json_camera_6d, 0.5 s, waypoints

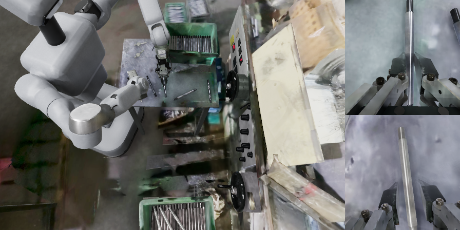R -209 -142 1225, -17 -4 98, 92 -36 14, 28. L -48 -179 1243, 6 77 63, -99 11 -4, 12. Camera 1113, 0 -35 -94
{"right": {"position": [-0.209, -0.142, 1.225], "rotation": [-0.352, -0.931, -0.100, 0.921, -0.363, 0.143], "gripper": 0.028}, "left": {"position": [-0.048, -0.179, 1.243], "rotation": [0.100, 0.625, -0.774, -0.993, 0.108, -0.041], "gripper": 0.012}}

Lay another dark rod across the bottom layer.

{"right": {"position": [-0.196, -0.131, 1.149], "rotation": [-0.325, -0.941, -0.099, 0.932, -0.336, 0.138], "gripper": 0.028}, "left": {"position": [-0.050, -0.187, 1.223], "rotation": [0.097, 0.625, -0.774, -0.994, 0.105, -0.039], "gripper": 0.000}}
